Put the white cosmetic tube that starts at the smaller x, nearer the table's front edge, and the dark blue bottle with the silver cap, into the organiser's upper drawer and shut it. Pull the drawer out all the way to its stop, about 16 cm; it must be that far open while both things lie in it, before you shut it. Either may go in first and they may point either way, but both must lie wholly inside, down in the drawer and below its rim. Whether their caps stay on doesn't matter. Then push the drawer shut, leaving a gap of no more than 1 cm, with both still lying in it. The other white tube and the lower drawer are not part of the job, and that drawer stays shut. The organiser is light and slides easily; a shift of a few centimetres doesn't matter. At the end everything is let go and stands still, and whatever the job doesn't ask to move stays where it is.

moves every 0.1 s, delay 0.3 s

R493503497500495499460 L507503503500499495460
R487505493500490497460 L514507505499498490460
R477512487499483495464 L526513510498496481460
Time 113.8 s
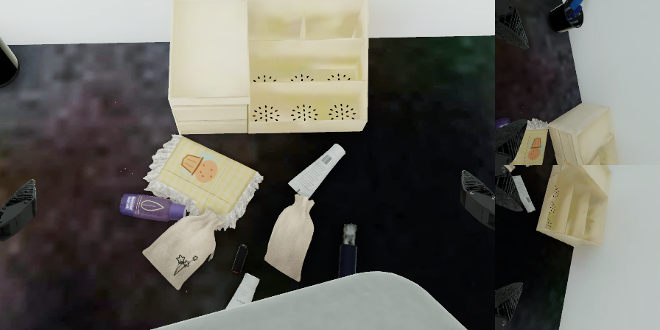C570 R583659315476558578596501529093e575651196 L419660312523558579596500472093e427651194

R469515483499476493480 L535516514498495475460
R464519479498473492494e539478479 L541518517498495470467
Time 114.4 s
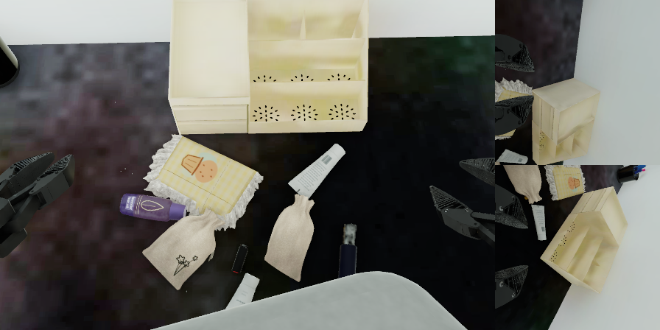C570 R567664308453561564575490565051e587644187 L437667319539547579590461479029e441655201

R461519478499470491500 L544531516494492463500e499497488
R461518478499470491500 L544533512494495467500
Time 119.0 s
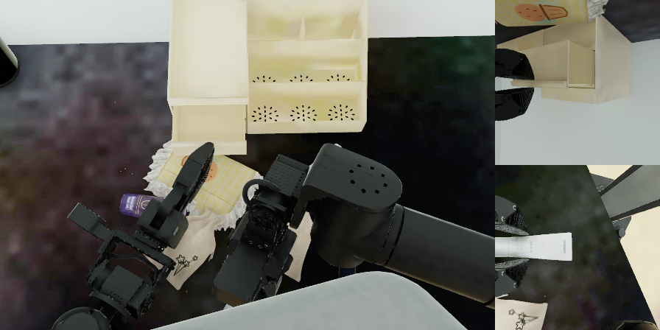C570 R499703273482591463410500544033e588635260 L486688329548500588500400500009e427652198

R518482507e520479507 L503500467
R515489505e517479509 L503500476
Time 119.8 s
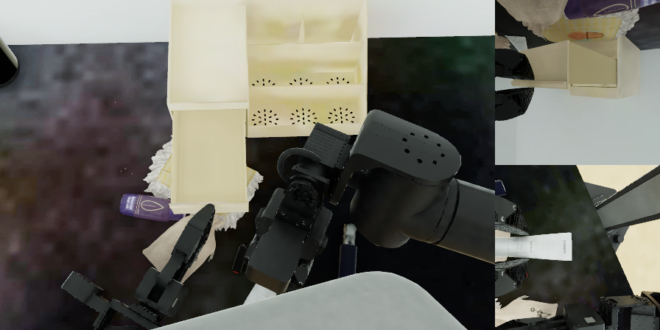C570 R509689276482591463410500544033e598625264 L487688305548500588500400500009e424644180

hold
hold
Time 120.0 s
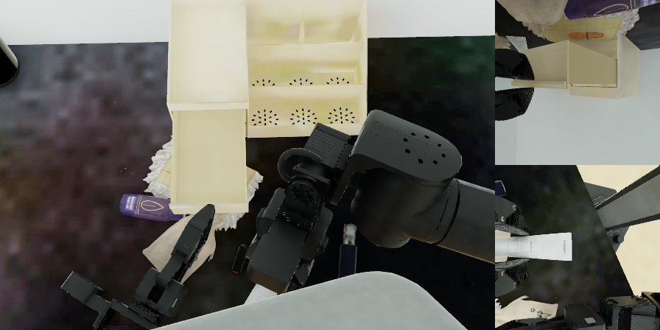C570 R509689276482591463410500544033e598625263 L487688305548500588500400500009e423644180

hold
hold
hold
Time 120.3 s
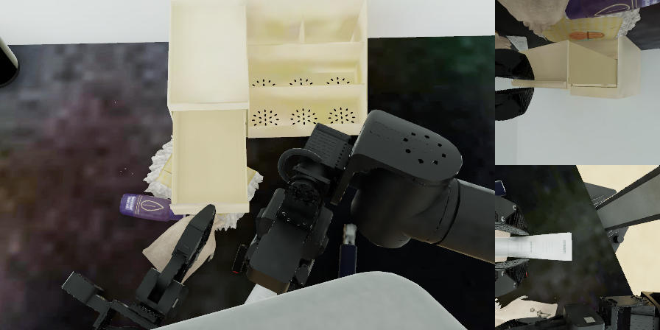C570 R509689276482591463410500544033e599625263 L487688305548500588500400500009e423644180

R499498504500505501490 L500500499
R498496507500510503490 L500500497
R496492512499517506490 L500500497
R495488516498523507490e518496487 L500500498
R495486520499527508490e519497484 L500500499500500500516
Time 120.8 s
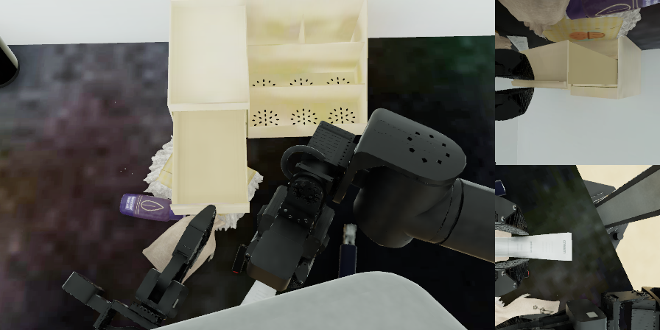C570 R509688277479591465412499548033e600625263 L487688305548500588500400500009e423644180

R494486520499528509490 L500500499500500500516
R493488519498528509490 L494499490500500500513
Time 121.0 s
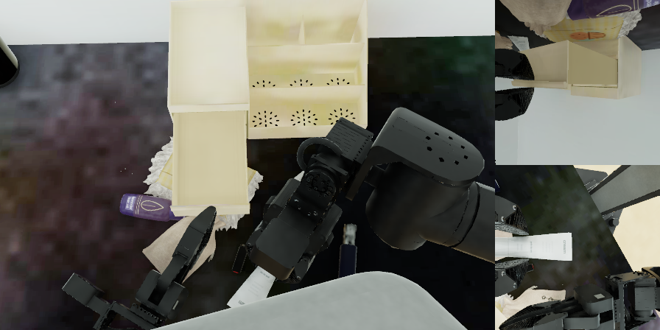C570 R508686280470590467420495560033e603624260 L488688304548500588500400500009e423644180

R491490520499528509490 L489499481500500500505e488489489
R489491520499529510490 L466501481
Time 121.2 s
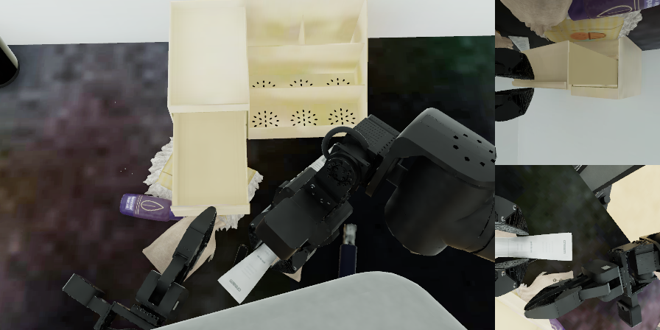C570 R506683285458587474435491576033e606624257 L488688304548500588500400500014e423644180

R489493519498529510490 L448500485
R487495519498528510490 L440500489
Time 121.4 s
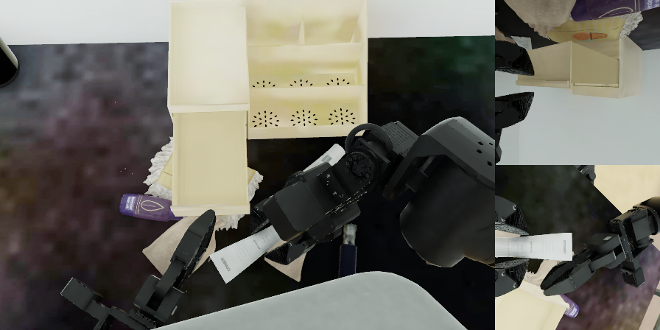C570 R505681290448584484453488588033e609625253 L487688301548500587500400500022e422642178

R484496519498528510490 L442500489
R484497519498528510490e471536471 L457501492e484485495
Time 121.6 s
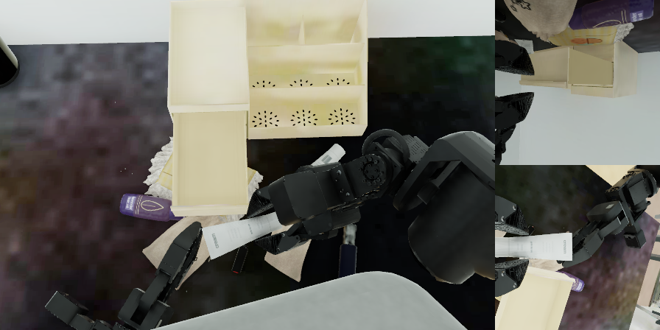C570 R502679295440580496475486596033e609628248 L479688297549500587499400500023e416639176

R483498518498528510490e462539468 L469503495e493491496
R482499518498529510490 L484500499
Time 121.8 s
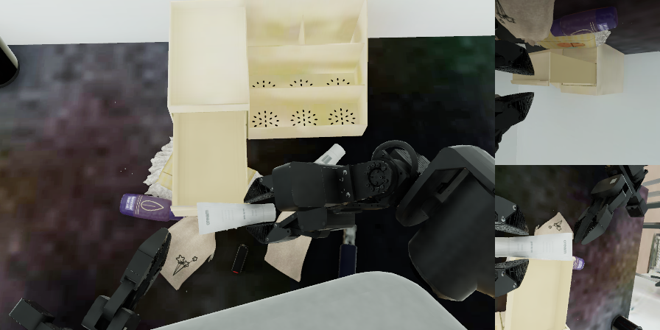C570 R500678300435575509497485599033e607633243 L467688295548499587499400500023e410634175

R482499519498529510490 L493501501
R483500519498529511490 L498500501
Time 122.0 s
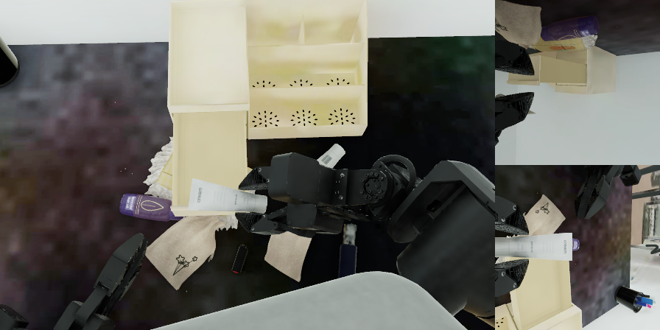C570 R497677305433571523519487597033e600640238 L460688293549500587500400500023e406631175

R483502518497529511490 L498500501
R487509514495529506490 L498500501
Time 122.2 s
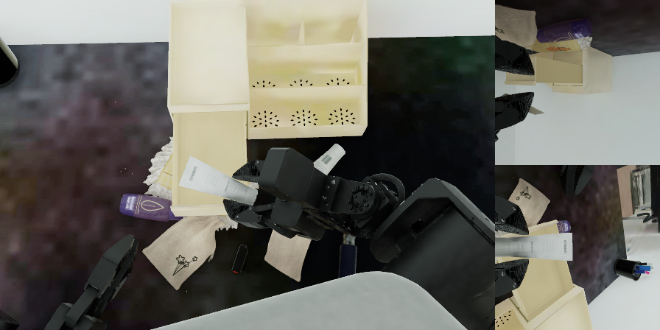C570 R493676310435566537540489591033e590647231 L457688293549500587500400500023e406631174

R489513512494529503490 L498500501
R489511506494522501490
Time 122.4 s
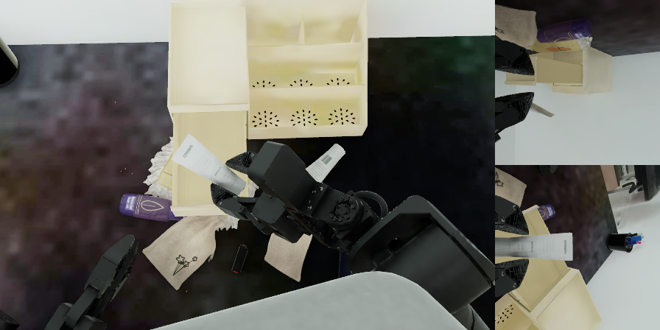C570 R490676315439561551560493580033e578653224 L457688293549500587500400500023e406631174

R491512500493515499490e480499507
R496509503495513497490
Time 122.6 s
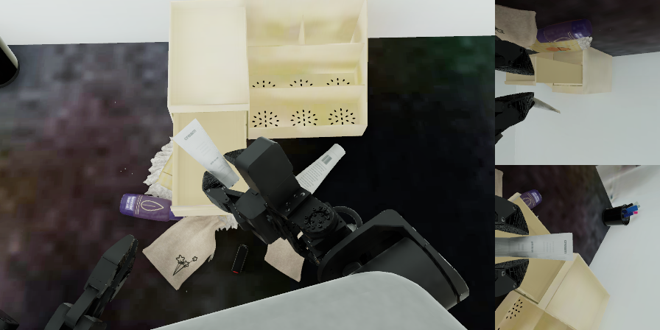C570 R489677319450561562576497565033e565655218 L457688293548500587500400500023e406631174

R500508507496514497490
R499513508494519496490
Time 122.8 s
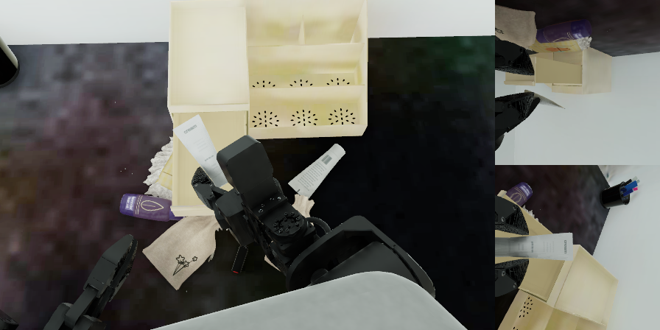C570 R486680319459564565585500553033e555655216 L457688293548500588500400500023e406631174

R499518508492523495490
R497529508490516495490
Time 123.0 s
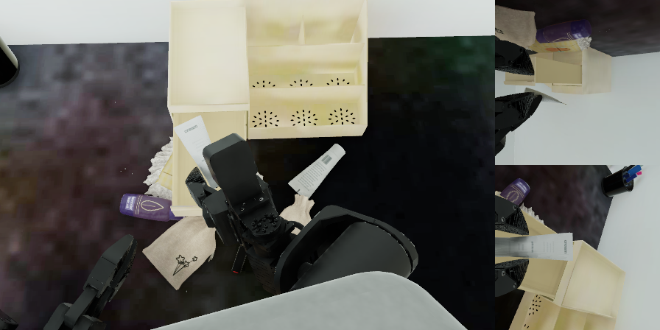C570 R486681320467567567590500544033e555655220 L457688293548500588500400500023e406631174

R496537508488506495490e501493537
R500528516487501495490e502487547
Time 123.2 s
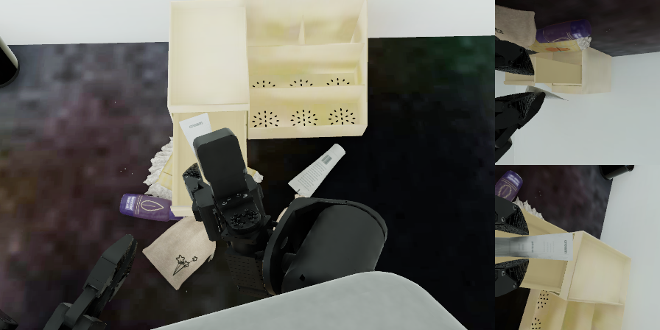C570 R486683322479570568595500530033e555655225 L457688293548500588500400500023e406631174

R501518522487500495490
R502508524489501496490
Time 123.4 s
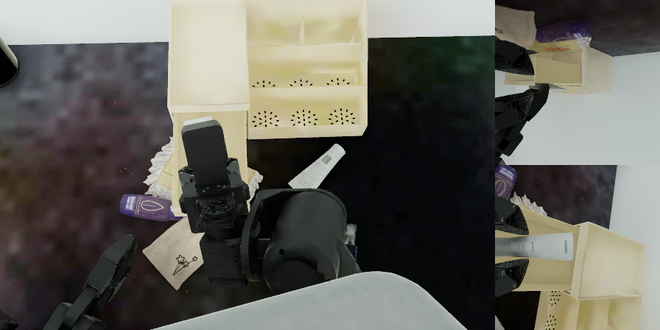C570 R485690323487576564598500521033e554653233 L457688293548500588500400500023e406631174

R500505519491500497490e500479542
R501502512496500498514
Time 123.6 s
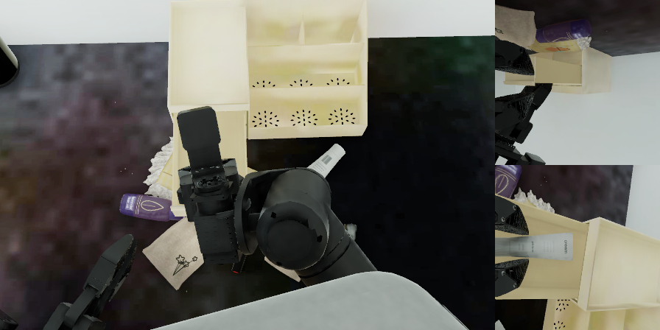C570 R485696326489583555598499521033e554651242 L457688293548500588500400500023e406631174

R503501505500500498507
R500502499500500499505
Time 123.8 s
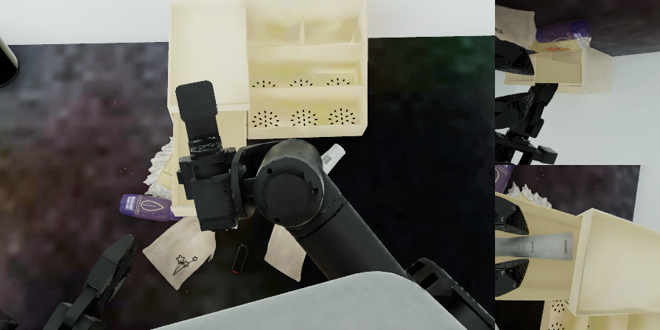C570 R484697330491587548598499520033e554647251 L457688293548500588500400500023e406631174

R500502499
hold
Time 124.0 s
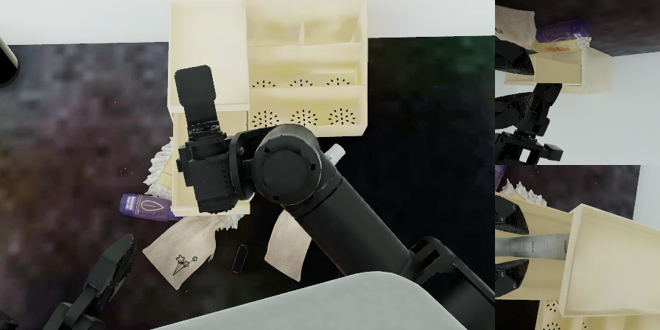C570 R485697332492588547598499520037e554645255 L457688293548500588500400500023e406631174

hold
hold
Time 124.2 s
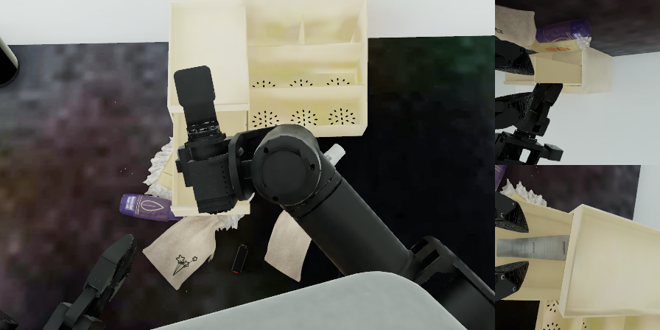C570 R485697332492588547598498520040e554645255 L457688293548500588500400500023e406631174

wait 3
R500490496502500501500
R500481492504500501500
R500470487507499502500
R501462483508499502500e521504494
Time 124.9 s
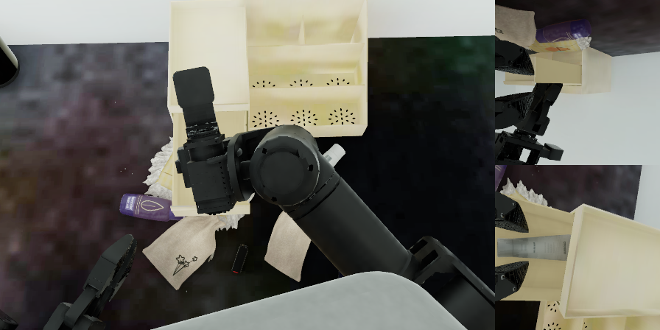C570 R485697332492588547598498520040e554645255 L457688293548500588500400500023e406631174

R516469479507501504500e534505490
R531478478506503504500
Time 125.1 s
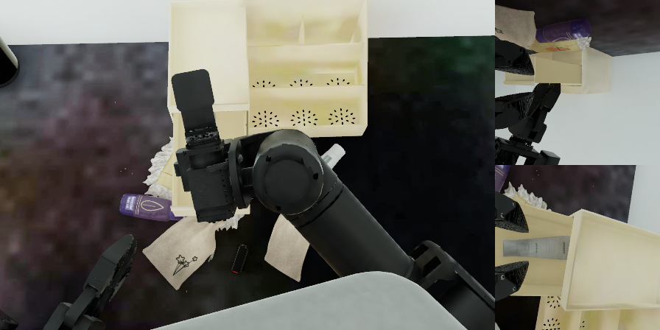C570 R485692330492586551598497520040e556646253 L457688293548500588500400500023e406631174

R547492472502506504500
R553498470500507506500
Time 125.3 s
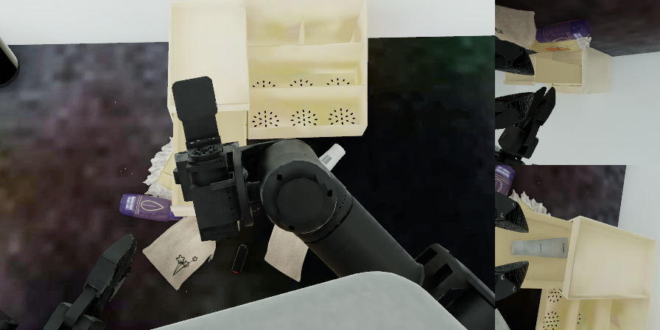C570 R486684327490583556598499519040e560647251 L457688293548500588500400500023e406631174

R555509466499508503508e548502455
R550515462498508500508
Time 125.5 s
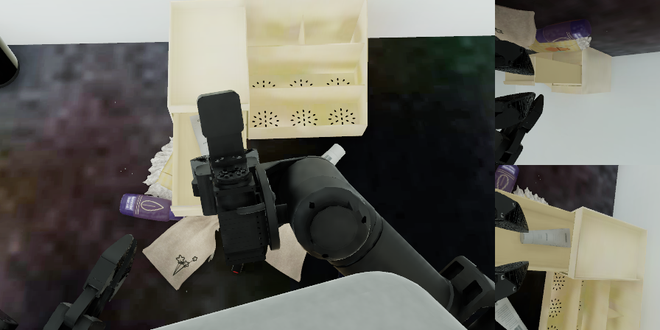C570 R494681322490580559599501516040e569649246 L457688293548500588500400500023e406631174

R545521457496508499506
R543523457496508499500
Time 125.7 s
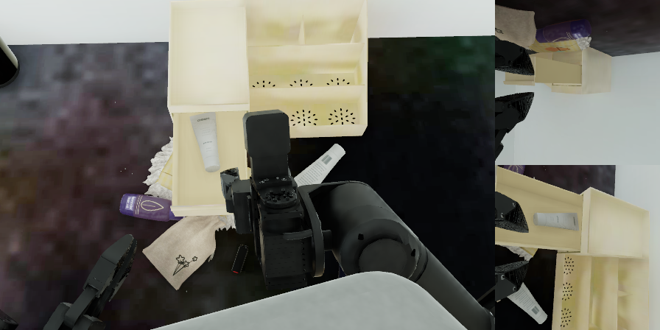C570 R505681316491580559599504510040e578650237 L457688293548500588500400500023e406631174

R542524455496508498500
R543524455496508498500e524484441
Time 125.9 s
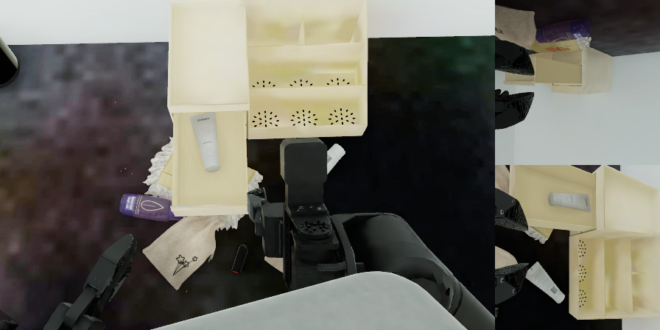C570 R515684308495581559600504504046e587650227 L457688293548500588500400500023e406631174

R539522458497507499500e519481444
R537520462497507499500
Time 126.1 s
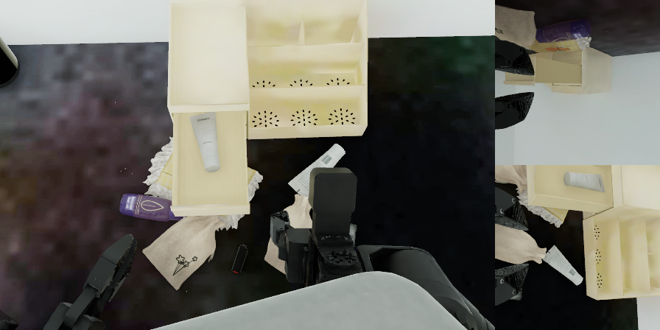C570 R524689300499582557600503498047e593648217 L457688293548500588500400500023e406631174

R526515471497504499500
R517510480497503499500
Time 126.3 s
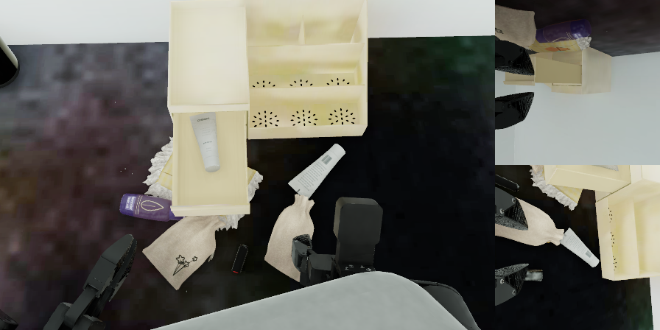C570 R533693291503583556600502492047e598644206 L457688293548500588500400500023e406631174

R508504491e499496488
R502501498e497500493
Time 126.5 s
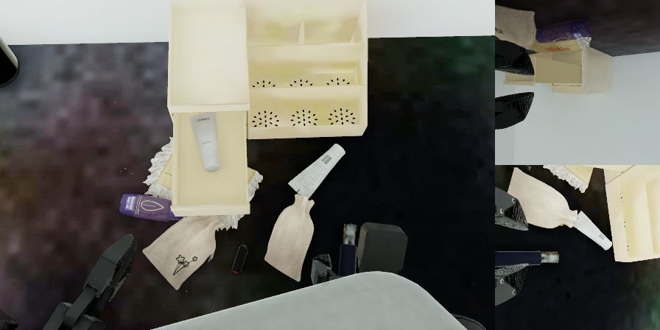C570 R539697285506584554599501488047e602640198 L457688293548500588500400500023e406631174

hold
hold
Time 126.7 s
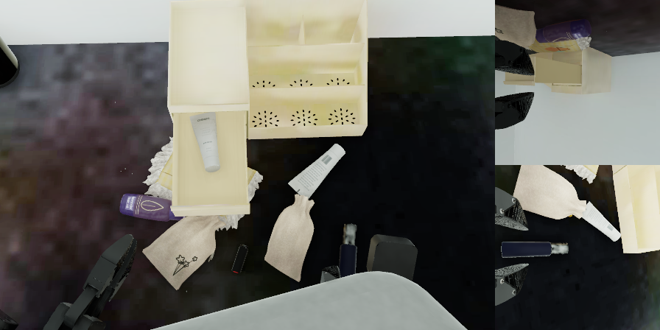C570 R542699281508585552599500486047e603638195 L457688293548500588500400500023e406631174

hold
R501510502501499500500
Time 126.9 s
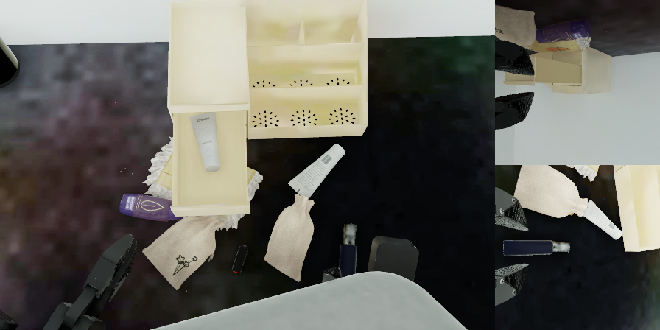C570 R542699281508585552599500485047e603638194 L457688293548500588500400500023e406631174

R501522504
R503532502499498499500
R502533503
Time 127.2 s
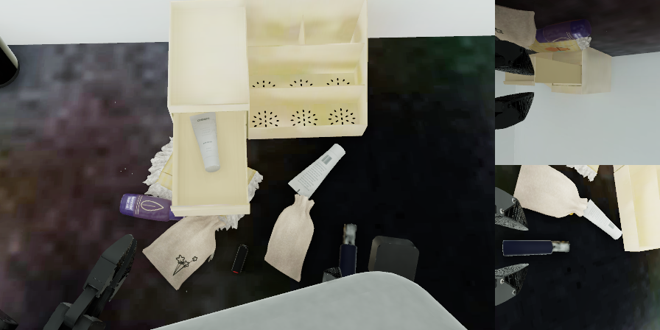C570 R542700282507585553599500486047e603638194 L457688293548500588500400500023e406631174

R502527504e492505498
R501521503e491505498
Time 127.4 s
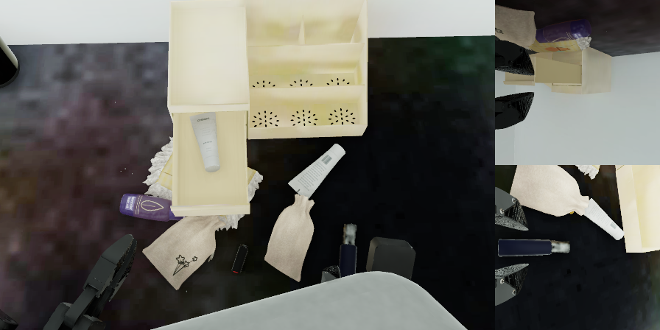C570 R543705282507585553599500487047e603638194 L457688293548500588500400500023e406631174

R501511502500500500463
R501503501500500500463
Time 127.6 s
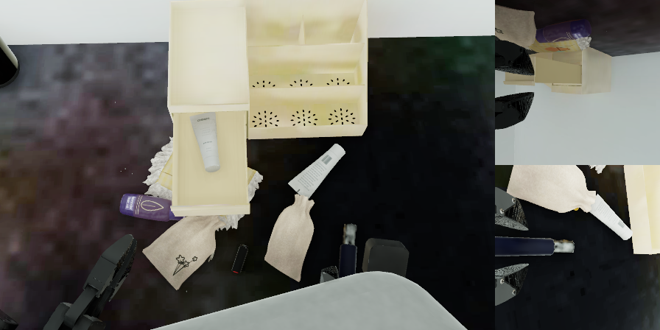C570 R543711283507585553599500488047e602639194 L457688293548500588500400500023e406631174

R500500501500500500472
R500500500500500500483
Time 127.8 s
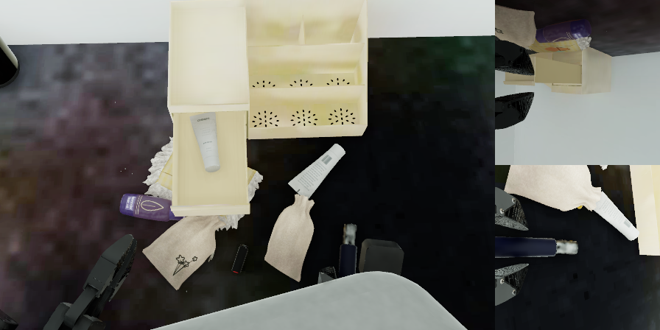C570 R543715284507585553599500488043e600640193 L457688293548500588500400500023e406631174

R500500500500500500483
R500500500500500500483
